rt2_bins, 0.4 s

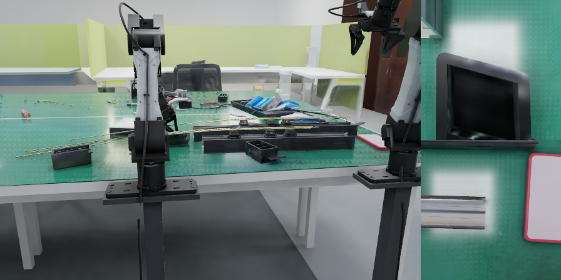R 270 -351 319, 48 -1 -88, 0 -100 1, 98. L 414 238 46, -2 -47 -88, -100 2 1, 38. Camera -760 284 344, 95 -14 -27, -14 -99 0

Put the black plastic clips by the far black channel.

0 128 128 128 128 128 128 0 128 128 128 129 129 127 126
